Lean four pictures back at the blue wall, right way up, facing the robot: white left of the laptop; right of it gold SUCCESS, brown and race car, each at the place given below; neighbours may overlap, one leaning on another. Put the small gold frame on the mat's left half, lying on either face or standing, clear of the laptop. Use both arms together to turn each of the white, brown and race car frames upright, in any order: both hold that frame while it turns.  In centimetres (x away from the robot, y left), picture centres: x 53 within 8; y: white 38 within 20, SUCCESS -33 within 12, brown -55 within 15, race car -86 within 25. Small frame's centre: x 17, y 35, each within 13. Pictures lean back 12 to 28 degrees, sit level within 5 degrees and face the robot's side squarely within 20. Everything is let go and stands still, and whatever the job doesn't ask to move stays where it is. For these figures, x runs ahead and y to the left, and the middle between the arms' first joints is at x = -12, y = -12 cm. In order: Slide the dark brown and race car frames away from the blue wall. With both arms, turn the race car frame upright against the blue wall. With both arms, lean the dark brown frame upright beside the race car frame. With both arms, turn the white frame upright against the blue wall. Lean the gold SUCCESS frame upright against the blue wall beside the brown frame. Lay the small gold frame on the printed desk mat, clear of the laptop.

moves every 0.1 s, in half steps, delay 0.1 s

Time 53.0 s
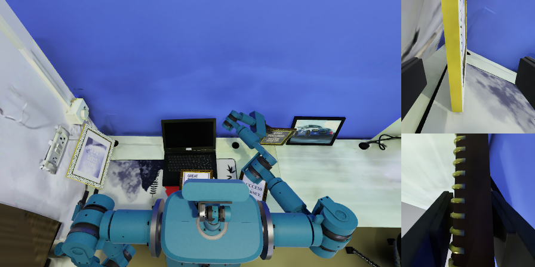C558 R608778431579561505502490599039e578732358 L342811351502500600589455498071e403778251

R500504522516500501518 L503498581
R500504531522500500500 L502498573
R500506533524500499500 L501498559e499512547
R502508532522500500500 L502498530e504508530
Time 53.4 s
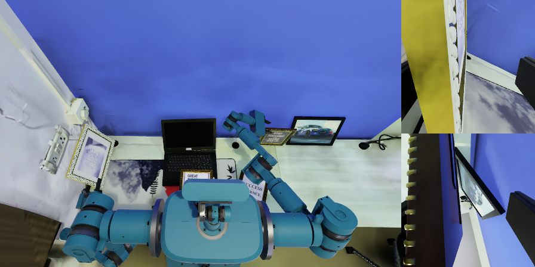C558 R608779437579559515502473596057e579733358 L343811366503500600589455498071e402780258

R502508534524500499500 L500496508
R500506531524500499500
R502506530522500500500
R501506526518500499500e502496502
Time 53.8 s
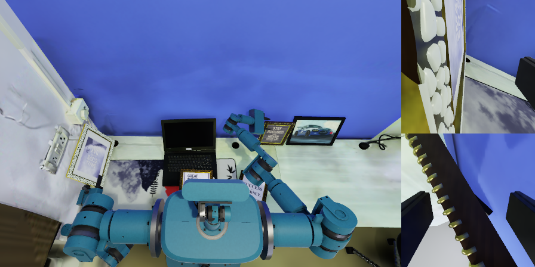C558 R608780445579556526502456590057e579734357 L343810368502500600589455498071e402781261

R501504524516500499500
R505474515509500496500
R500460502
R500450498
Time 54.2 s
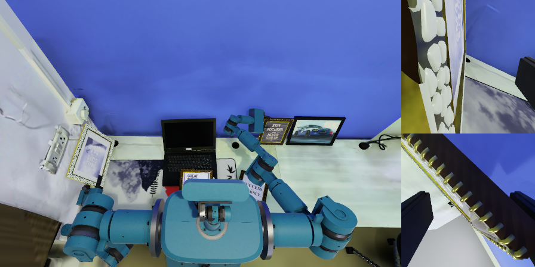C558 R608777447580553529502450586057e581734358 L343810368502500600589455498071e402781261

R501444494
R501452486
R502462479
R502480489
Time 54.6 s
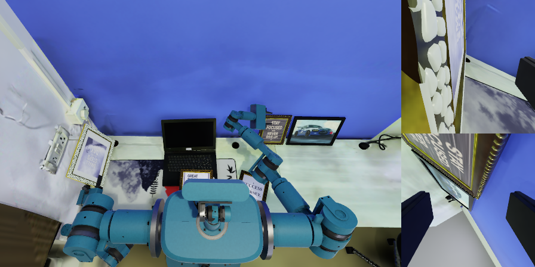C558 R608765444580552529502449586057e586734359 L343810367502500600589455498071e402781261

hold
hold
hold
R500500500500500500515 L500500500502500500460
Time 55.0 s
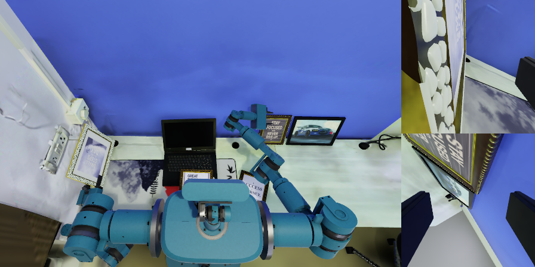C558 R608765444580552530502449586057e588734359 L343810367502500600589455498071e402781261

R500500500500500500515 L500500500502500500460
R500500500500500500505 L500502500500500500460
L500500502500500500460
L500500500500500500472
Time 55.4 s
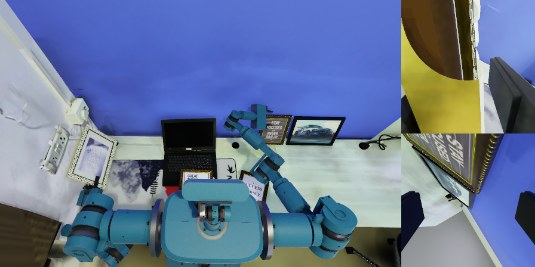C558 R608765444580552530502449586072e588734359 L343811367502500600588453498017e402781261

L500500500500500502484
L500500500500500500486
L500500500500500500486
L500500500500500500486
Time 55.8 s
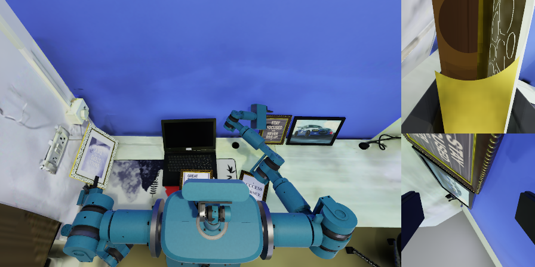C558 R608765444580552530502449586072e588735359 L343811367503499600589454497015e403781261

R486496492491490496500 L504492497
R474490482484480491500 L507484497
R460486473475468486500 L517476495
R449482469468458482500 L523470492
R442480464468454480500 L531468490
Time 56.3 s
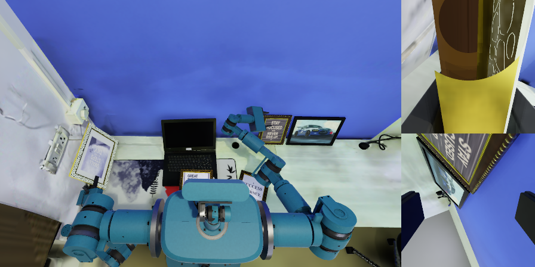C558 R600761439577551538476468592072e591739357 L345806366502500600589455498015e407780258

R440478461468452480500 L537468489
R440478461470450479500 L543468490504504499490
R437476459470448479500 L549468489506508501490
R439476459468448482500 L555468490515516503490
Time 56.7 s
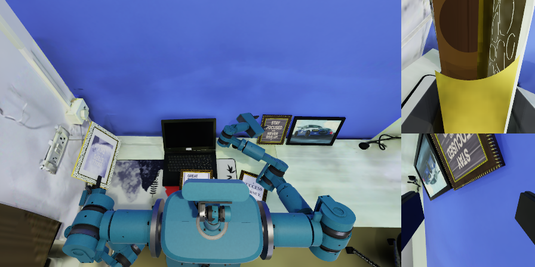C558 R587756430568550553439498579072e595744354 L354799364505497600589455495015e412780255

R443478458468450482500 L561470488522524506490
R443476458470450481500e501506496 L566472492522528508490
R441476456470448483500e495506495 L566472496522530508490
R440478454471448485500 L569474499522532508490
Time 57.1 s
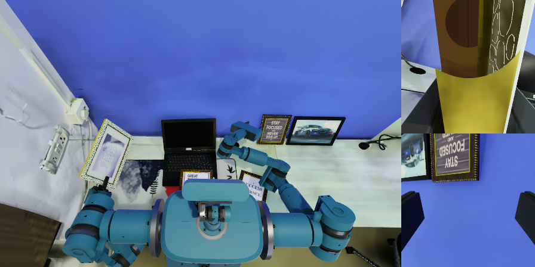C558 R574751420552556564415526546072e597744354 L370793362526482595588464469015e410780256

R440476454473446485500 L573474500522532510490
R443476456473444487500 L576476502521532512490e478508537
R445476455473444489500 L576478504521534512490e478508543
R447478455475446486500e482498499 L577482510521532514490
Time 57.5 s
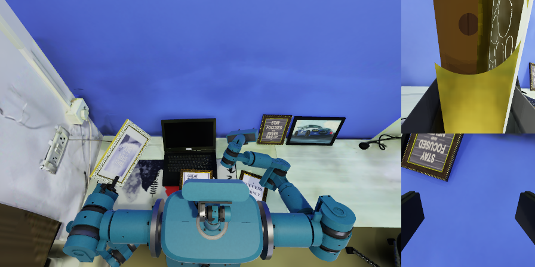C558 R562747410531567568409542500072e596743355 L387787362552470580579480442015e404781262

R447478455477444488500e473500497 L578488514520530519490
R444482454478442492500 L581490521516530521490
R449482455480442492500 L581492529514530522490
R449482457480442492500 L582494533515530524490
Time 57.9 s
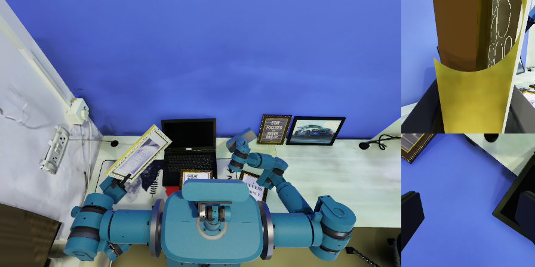C558 R550744399507577563424545453072e593741356 L405786366573471562565501424015e400782272

R447484457482442491500e478492502 L584494537515528526490
R449486455485440495500e480498500 L583496539513528526490e500502567
R449490455487440496500 L583498541511530528490e500500573
R449492457491440496500 L580496546511528528490
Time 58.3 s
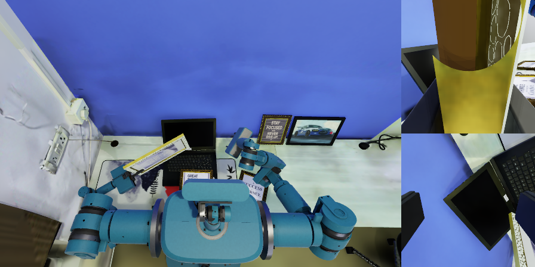C558 R538741389485585551458541419072e590739357 L422786374590484541544521413015e398783285

R449494455493438493500 L580496546511528528490
R449496457497440493500 L578496548512530530490
R449498457500440492500 L574494549510528533490
R452516474501460494500 L551494533506518521490
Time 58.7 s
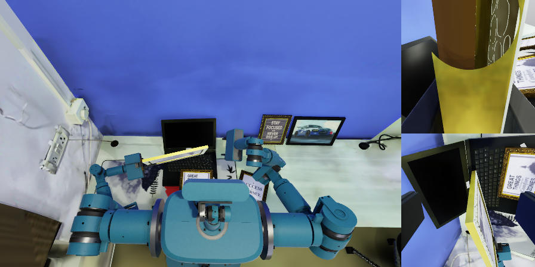C558 R527741379469588536503539408072e590737358 L440786384598505520517536408015e397781300

R452534495502482498500e489520484 L528496517504510509490
R469546508500492498500e500530480 L512498508501504504490
R487550519 L502498502
R498530513
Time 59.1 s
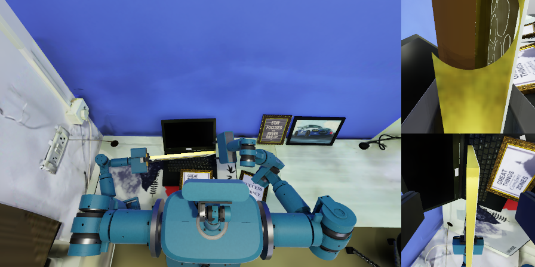C558 R519748381466588534512539409072e590740356 L443785386598509515511539409015e396780306

R502508502
hold
hold
R489524506500500502468
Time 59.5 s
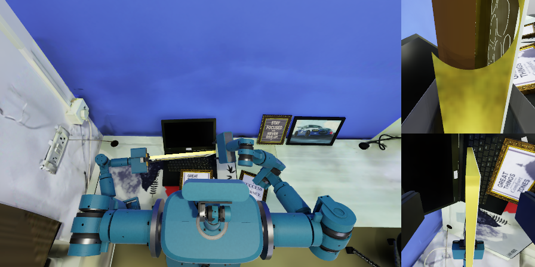C558 R520750381467588533512539409072e591742355 L443785386598509515511539408015e396780306

R478550512500500502468
R480558514500500500480
R483554516500500500494
R487546515
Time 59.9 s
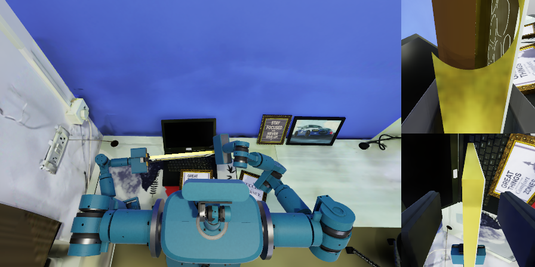C558 R515760384465587534511540409042e593746352 L443785386598509515511539408015e396780306

R488538512
R493522505
R500506500
hold
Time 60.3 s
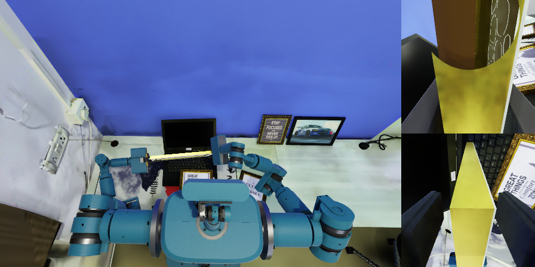C558 R513765386465588534511539409041e594749350 L443785386598509515511539408015e396780306

hold
R500500500500500500460
R500500500500500500460
R500500500500500500473
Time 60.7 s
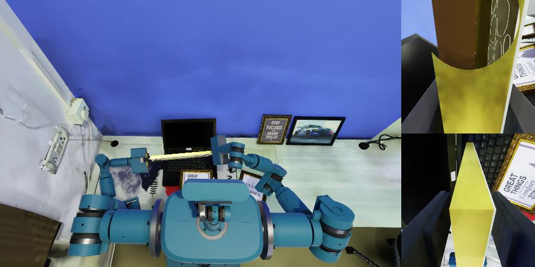C558 R513765386465588534511539409015e594749350 L443785386598509516511539409015e396780306

R500500500500498500486
R500500500500498500486
R500500500500498500486
R496500499502502510490 L491476508502504510490
R493498497503506518490 L485452515501508518490
R489504494502512530490 L478422524502510530490
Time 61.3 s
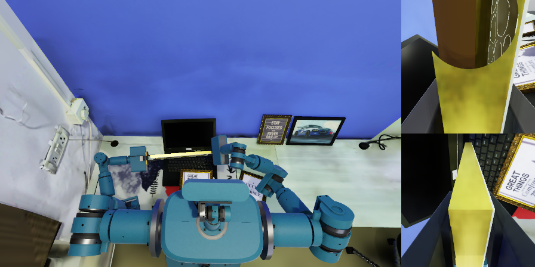C558 R512765386460585535506541409015e597754346 L441780388598516513506541409015e392776312

R484508493502514542490 L471400530502514542490
R476520490497514549490 L474384535499514551490
R468528494496512554490 L478376537501514557490
R458538496495512562490 L490380532499512561490
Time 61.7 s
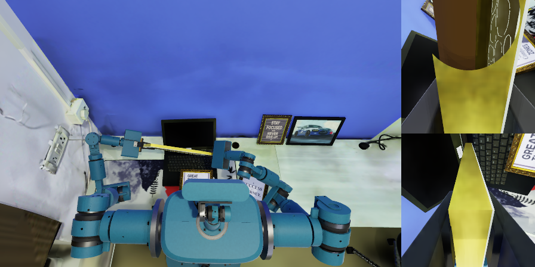C558 R507768385436565541481539410015e605768327 L435756395586551504481538410015e382761334

R454548494494510564490 L502380534500510563490
R449558487495512562490 L519394525500512565490e519344643
R444560484499514561490e474544342 L530402519504516564490e550342625
R500500500500500500490 L500500500500500500490
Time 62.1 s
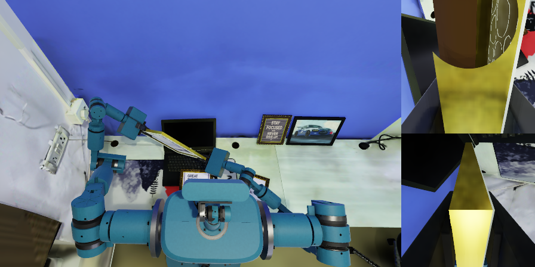C558 R497777386418533546461526412016e608780303 L438734400552585498459522411015e379737358

R500500500500500500490 L500500500500500500490
R492506510502502512490 L498482502498502521490
R488498502503500516490 L513484493496506521490
R506502501e510500498 L504492501501502506485e510488510
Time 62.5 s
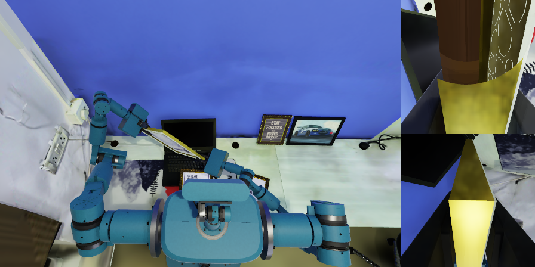C558 R496776385417532545461524411015e608781301 L438735400552585497460521411016e381732362

R505498503 L498504500502502500485
L500502500502502500485
hold
hold
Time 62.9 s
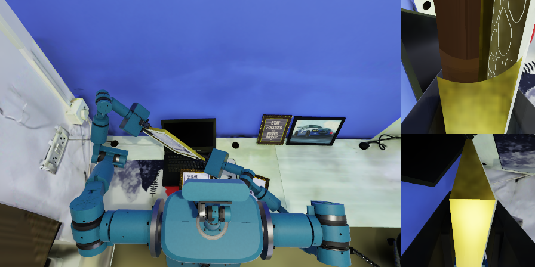C558 R496776385417532545461525411015e608781298 L438735400552585497460522411016e383729364

hold
R491510498503504507490 L507492505504506509490
R484520493505510517490 L514482510507510517490
R477532484501512526490 L522474508508510523490
R467540478498510531490 L528472507507510527490
R465542478496508531490 L531472504506510529490
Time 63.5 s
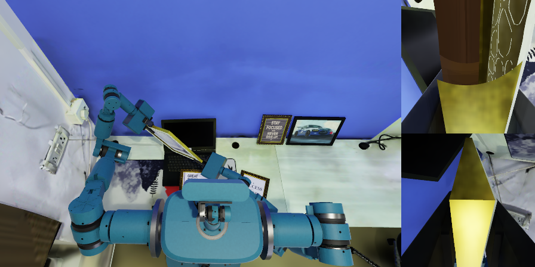C558 R492781383416514553450520416015e605783288 L442731401537593498449518416016e388721369

R463540478496508533490 L533474500504508532490
R465536486498504533490 L536476497504506532490
R466534494500500533490 L538478495502502534490
R471526499501500528490 L535482493502500530490
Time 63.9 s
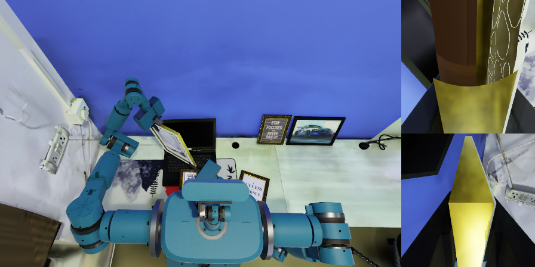C558 R484787381418492556443505418015e603783287 L449727401512599498443506418015e399709375

R475522499502498522490 L531484492503500526490e545452514
R485514495500498510490 L518490497502500512490e518472507
R495508497 L502498500
L500500500
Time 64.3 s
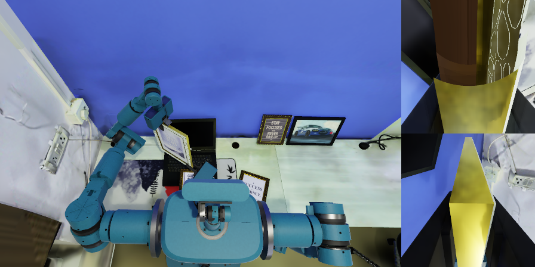C558 R481789381419483556443500418015e602782294 L453725400501600500443500418015e407702377

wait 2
R498502500500500500540
R500502500500500500540
R500500500496498503540
R500500500498498502533
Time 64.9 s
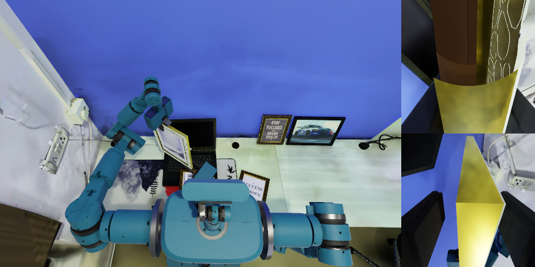C558 R481789381419483556443502418055e602782294 L453725399501600499443500418015e407702377

R500500500498500500517
hold
hold
hold
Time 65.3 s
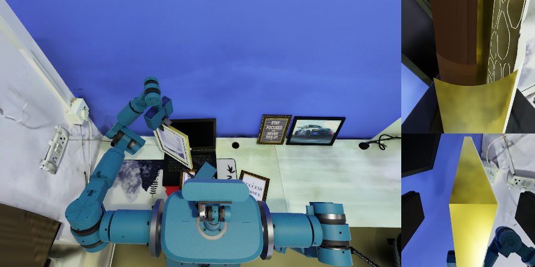C558 R481789380419483555444501418072e605782294 L453725399501600499443500418015e405703377

hold
R524502489499494492500 L483514516494496491490
R548504477497488484500 L465526531489492484490
R587510486482494481500 L435532533489486486490
R617516496466502480500 L410532531492484489490
R634526509453514478500 L399526523495484495490
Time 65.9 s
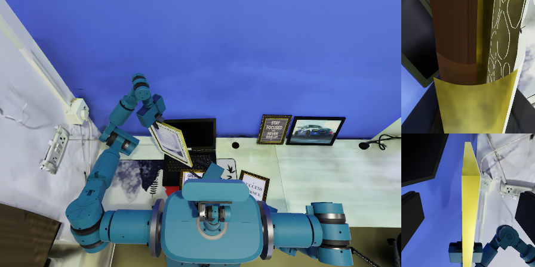C558 R497791377415503552448497415072e614782286 L441731406512599493449500414015e394707375

R632526518447524476500 L397520515498484498490
R626530519443530478500 L398516511500484502490
R625526525446534482500 L402514508503484507490
R616528521447534479500 L408514509504484509490
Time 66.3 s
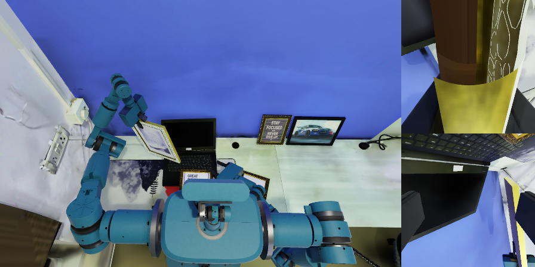C558 R526800381431543559429475434072e608783271 L419735409511599494460499408015e379710370

R612526524447536479500e438502536 L412516509504484509490
R608522522449540479500e451502562 L416516508504484509490
R603522519451540479500 L422516507504484509490
R601520519455540478500 L428518507506484509490
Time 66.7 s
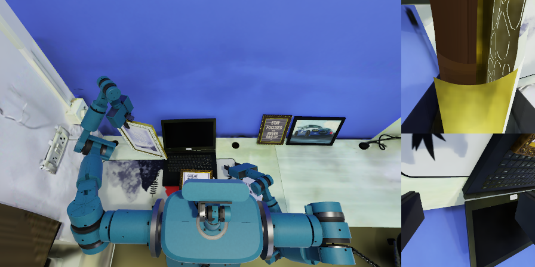C558 R551806385458575551409469471072e598783282 L401738411504600498472499404015e369712365

R599518520455540476500 L430522509506482511490
R594516521455542478500e500480618 L439528512506480511490
R595520517455542476500e511474614 L447532512508480509490
R585516519463536476500 L464536513509480502490
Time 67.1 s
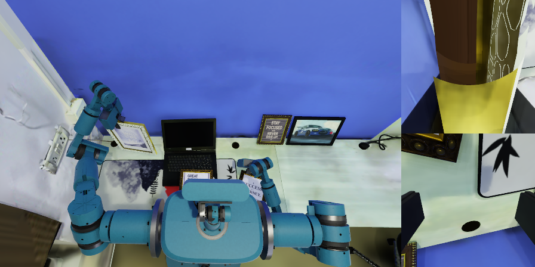C558 R573812388488595529402484512072e595780303 L387744414497600504486504401015e362715361

R572512515468534482500 L476538515510480498490
R551516509475524486500 L483542517508486499490
R534518508484516491500e522486539 L490546520506492497490
R515516503493508495500e528494517 L496542521
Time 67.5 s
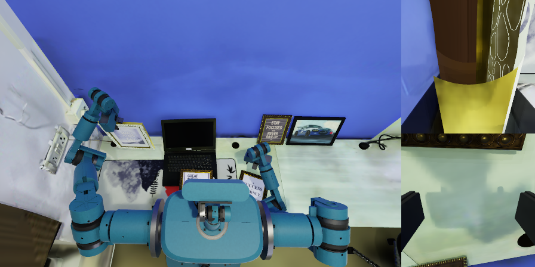C558 R585815390503599510406499534072e596775317 L384752418498599511497511401015e359720357

R509516502 L498538521
R502514500 L499530518
R502512498 L499522514
R502508498e516502499 L501510508
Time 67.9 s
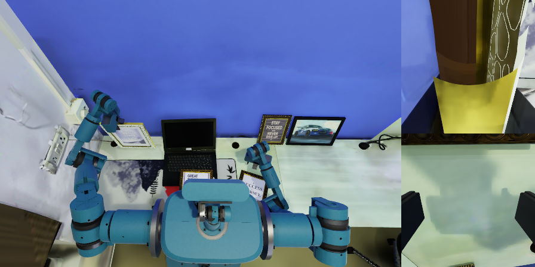C558 R586818391504599510406500534072e599775318 L383758422498599511498511401015e359722356

Re514500501 L500502502
hold
hold
hold
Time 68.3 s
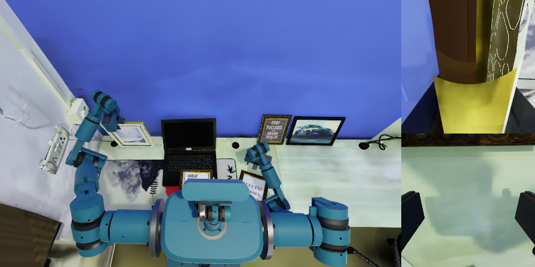C558 R586819391504599510406500534072e601775317 L383758423498599512499511401015e359722356

R497520494 L502498500500500500540
R494542491500498500500 L500496500500500500540
R496548489 L501496516506500501534
R498542488 L500498533512500500518
R495528483 L499500539516500499500
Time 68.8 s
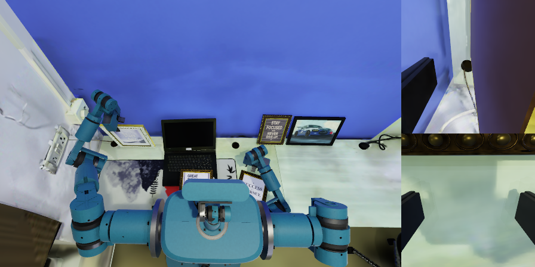C558 R585827389504599510406500533072e601777313 L383757426498599516498516401057e359723356

R494514477e515506483 L500498545518500501500
R487506466498496500500e514508479 L501500547518500501500
R486502458498494500500 L501500547520500500500
R472502436496490501500 L500500545520500500500
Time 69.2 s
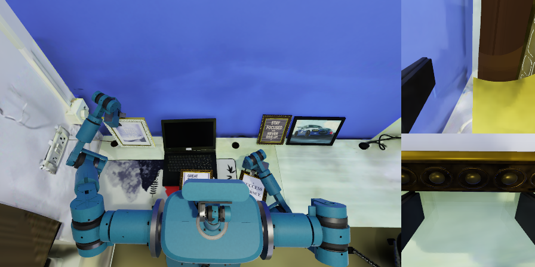C558 R582829383503599509405500531072e602779307 L383757437498595531499531405057e359725355

R462502418496484501500 L500500545518500501500
R461504412496482503500 L500500545518500499500
R465502411494482503500 L500500543518500499500
R473502424494486501500 L501500536516500501500
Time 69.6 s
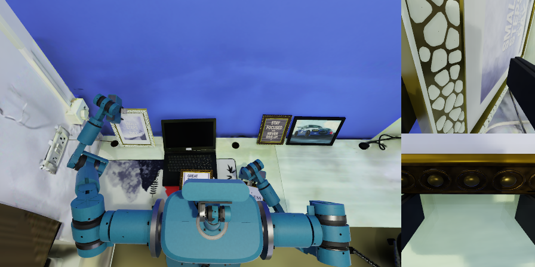C558 R575830364501600506402500519072e601782296 L383756447498589545498545411057e360727354

R479502435496488501500 L500502531513500502500
R484500448496490501500 L501482516
R488502456496492501500e512502479 L500462502
R494490479e514500497 L500446498
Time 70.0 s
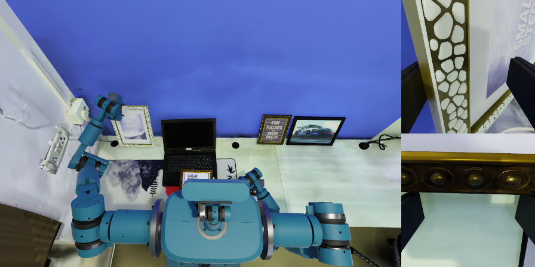C558 R570830353500600504401500511072e600783289 L383753451498586550498550413057e360727354

R504478501 L499442494
R512464522510496490500 L501448486
R523458534521490480500 L500458478
R532470529533482469500 L500476488
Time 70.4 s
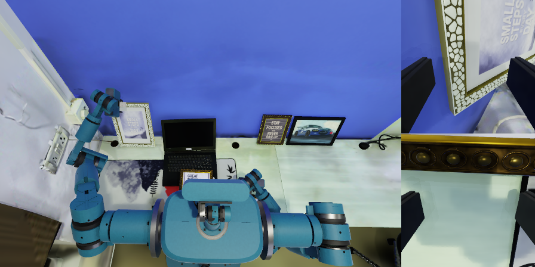C558 R573823355508599511400507507072e604783289 L384743448498587550498550413057e360722356

R541480523544476461500 L500494500
R538482507545470457500
R530480496545470459500
R518472456544466461500
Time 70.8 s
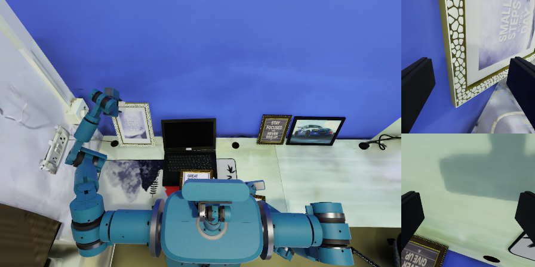C558 R581817360530582548407537495072e615782282 L384741448498586550498550414057e359722356

R511462420540462462500e566488396
R498464394535464461500e549484385
R490466374531466458500
R477478366524468457500
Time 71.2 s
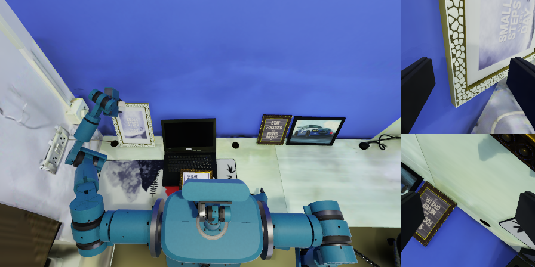C558 R581808339534553578426566487072e625779263 L384741448498586550498550414057e359722356

R471480369522470457500
R467484368521472459500e494480416
R465490366518474458500e484478414
R465504366516476456500
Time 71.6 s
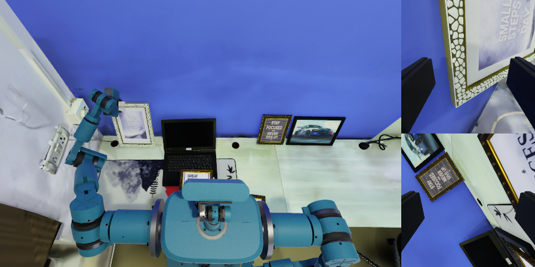C558 R575804311530528591454588488072e625776248 L384741448498586550498550414057e359722356

R462512373516476456500
R460542387518476454500
R457568400519474452500
R467580435515482463500
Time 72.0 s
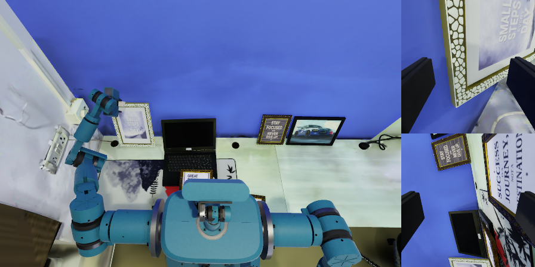C558 R566813286518506598490599496072e613773237 L384741448498586550498550414057e359722356

R480584467510488476500
R490566502504494489500
R501546526
R501522518
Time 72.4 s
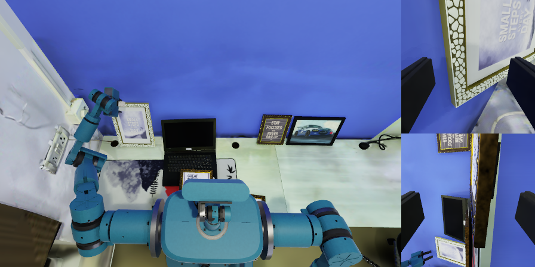C558 R564827284512501599499600499072e598772234 L384741448498586550498550414057e359722356

R499504504
Re491496496
hold
hold
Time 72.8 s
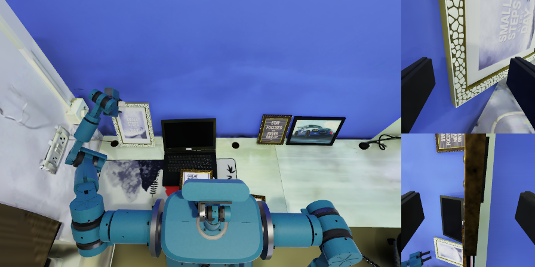C558 R564828285512500599500600500072e596772235 L384741448498586550498550414057e359722356

hold
hold
hold
R503498526502500498464
